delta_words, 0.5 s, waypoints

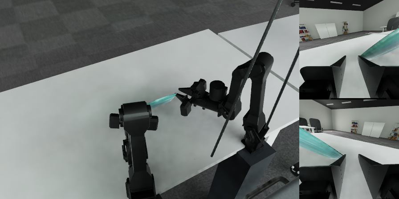R 130 788 855, -81 13 57, 56 -11 82, 30. L -64 789 744, -4 13 99, 99 11 3, 31. Camera 871, 0 70 72, 100 0 0

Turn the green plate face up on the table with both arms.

R left 3 down 2 near 3 ccw 1 open 3 L right 3 down 3 cw 1 open 4
